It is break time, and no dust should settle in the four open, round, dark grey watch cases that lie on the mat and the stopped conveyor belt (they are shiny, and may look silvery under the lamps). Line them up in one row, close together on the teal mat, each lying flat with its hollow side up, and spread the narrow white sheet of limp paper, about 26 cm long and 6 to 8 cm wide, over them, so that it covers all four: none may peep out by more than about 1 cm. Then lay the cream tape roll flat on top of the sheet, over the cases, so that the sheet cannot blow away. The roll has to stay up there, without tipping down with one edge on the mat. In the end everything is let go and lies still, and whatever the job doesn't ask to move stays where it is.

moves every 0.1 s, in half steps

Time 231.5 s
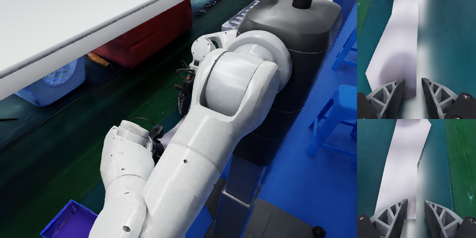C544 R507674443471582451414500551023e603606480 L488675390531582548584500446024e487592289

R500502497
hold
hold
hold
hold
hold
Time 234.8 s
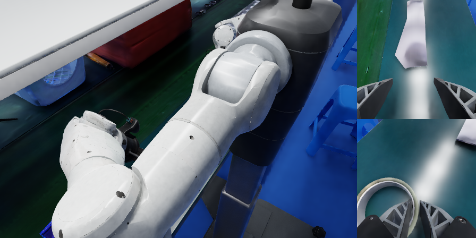C544 R543676469496585447400500507009e615585485 L472658380533582547582500443060e483571285

R500502500500500500490
R500502500500502500492
R500502500500502500492
R501500499500500500492
R501480499
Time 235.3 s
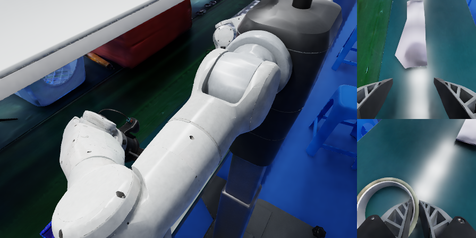C544 R543675468496585447400499507008e615585485 L472658380533582547582500443060e483571285

R501460499
R500450503
R500450506
R500468506
R500488506
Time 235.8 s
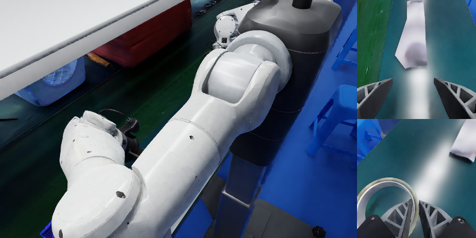C544 R544666468496585447400500507008e617579486 L472658380533582547582500443060e483571285

R499496501
R497496500
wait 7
R486500488
R475500477
R440500444
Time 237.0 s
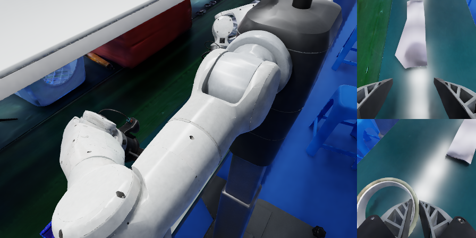C544 R540666466497586449400501508008e614583485 L472658380533582547582500443060e483571285

R414500419
R388498392496498504492
R378496384496498504492
R372492379496496507492
R372490381496496507492
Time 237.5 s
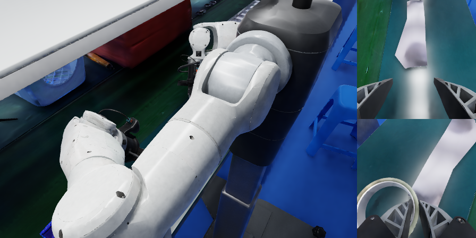C544 R515667442497586449400502509008e596605482 L472658380533582547582500443060e483571285

R375490384497498506492e369554479
R375490384e363536476
R387492406
R404496417
R442508445
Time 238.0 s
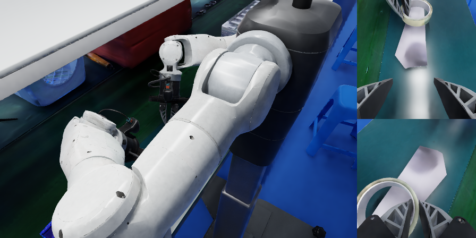C544 R491667419495585448400500508008e570614476 L472658380533582547582500443060e483571285

R468516467e460492496
R489524488e479484509
R494522503
R497518506
R501514501
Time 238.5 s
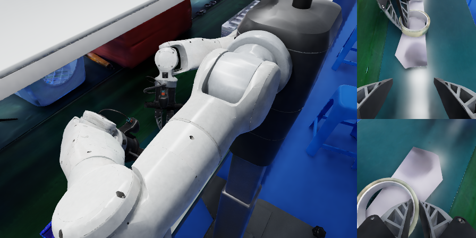C544 R488671417495585448400499508008e565613475 L472658380533582547582500443060e483571285

R503510497499498499514e494488508
R503508497499498499511e493486510
R498502507503500500508
R499500504
hold
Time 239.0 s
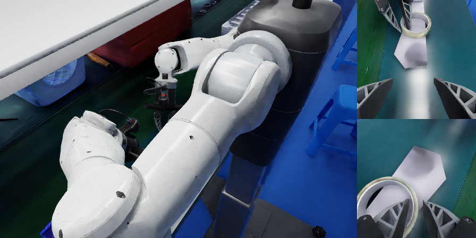C544 R488672416496585447400500508019e564611477 L472658380533582547582500443060e483571285

hold
hold
R500492500
R500480500
R503456503
R504438507
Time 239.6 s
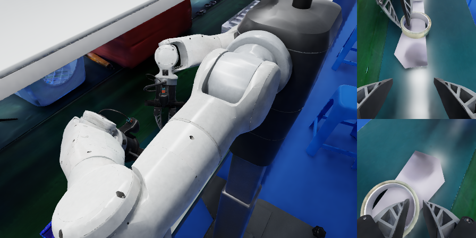C544 R489667416496585448400500507019e566609478 L472658380533582547582500443060e483571285

R528446532499500501500e529462536
R551464553e557456545
R582486591500502500528
R600496607497502500528
R610508611497504497529
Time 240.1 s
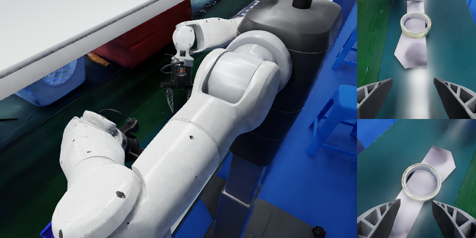C544 R505659433495583444400498506048e583600487 L472658380533582547582500443060e483571285

R608510604497504497515
R581508575499502496508
R558508552
R526502522
R511502509
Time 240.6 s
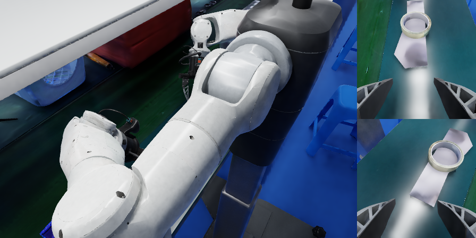C544 R519660446496583444400500507059e598591489 L472658380533582547582500443060e483571285

hold
hold
hold
hold
hold
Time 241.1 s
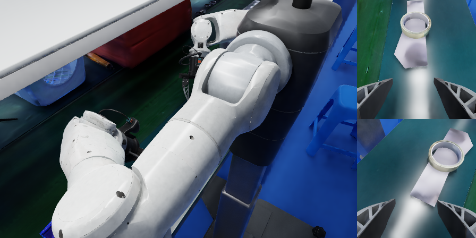C544 R519660446496583444400500507059e599591489 L472658380533582547582500443060e483571285

hold
hold
hold
hold
hold
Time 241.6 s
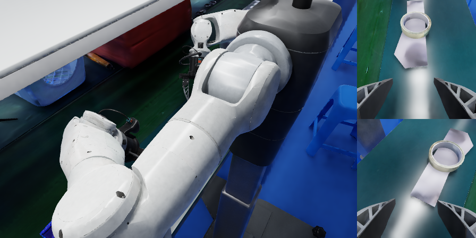C544 R519660446496582444400500507059e599591489 L472658380533582547582500443060e483571285

hold
hold
hold
hold
hold
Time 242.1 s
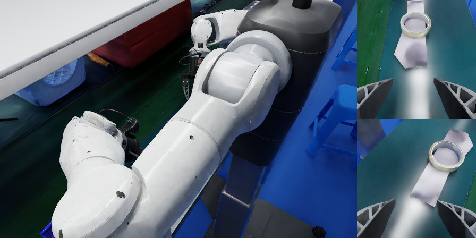C544 R519660446496582444400500507059e599591489 L472658380533582547582500443060e483571285

done
